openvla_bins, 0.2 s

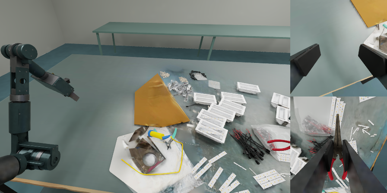R 643 194 581, 14 72 68, 2 68 -73, 15. L -367 -4 679, 21 49 85, 88 29 -38, 72. Base. Camera 682, 0 -79 -61

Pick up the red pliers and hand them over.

68 118 146 130 127 129 0 128 128 128 128 128 128 227 128 128 128
